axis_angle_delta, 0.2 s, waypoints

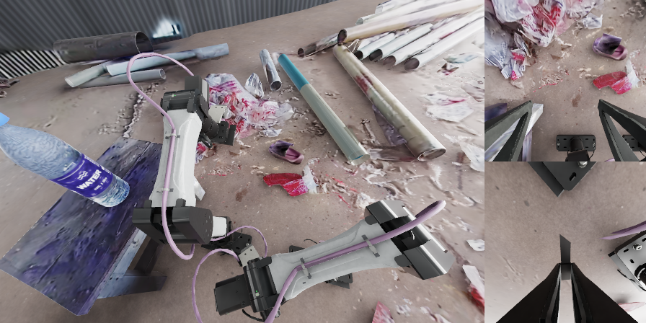R -100 6 94, -1 2 -100, 72 -69 -2, 13. L 275 220 304, 45 1 -89, 1 -100 -1, 90. Camera -93 -7 707, 56 24 -80, 24 -96 -12

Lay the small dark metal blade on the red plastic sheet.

right position: 7.3 -0.5 0.5; rotation: -0.24 -0.15 0.96 7.4; gripper: 0.8
left position: 0.0 0.0 0.0
